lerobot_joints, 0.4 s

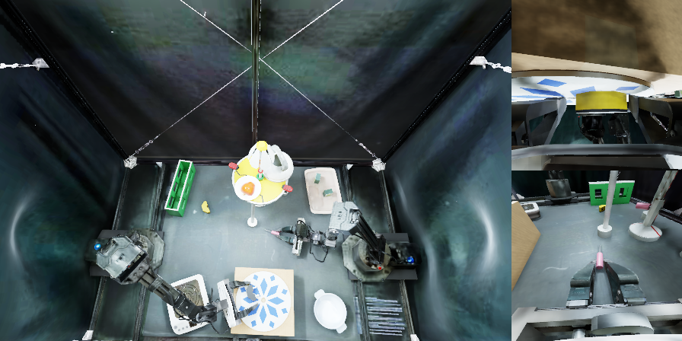R joints -17 33 66 -3 -83 0, 91 -106 10, 21 93 -29, 98 -22 0, 13. L joints -37 18 25 82 46 60, -155 2 103, 31 -78 -55, 94 35 2, 67. Camera -204 -2 1250, 43 0 -90, 1 -100 1
{"right_j1.pos": -16.6, "right_j2.pos": 32.8, "right_j3.pos": 65.7, "right_j4.pos": -3.2, "right_j5.pos": -82.8, "right_j6.pos": -0.2, "right_grip.pos": 19, "left_j1.pos": -37.1, "left_j2.pos": 17.6, "left_j3.pos": 25.0, "left_j4.pos": 82.0, "left_j5.pos": 46.0, "left_j6.pos": 60.4, "left_grip.pos": 100}

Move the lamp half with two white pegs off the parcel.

{"right_j1.pos": -16.7, "right_j2.pos": 32.5, "right_j3.pos": 66.0, "right_j4.pos": -3.7, "right_j5.pos": -83.6, "right_j6.pos": -0.3, "right_grip.pos": 51, "left_j1.pos": -37.0, "left_j2.pos": 16.7, "left_j3.pos": 25.0, "left_j4.pos": 82.1, "left_j5.pos": 46.4, "left_j6.pos": 60.1, "left_grip.pos": 20}
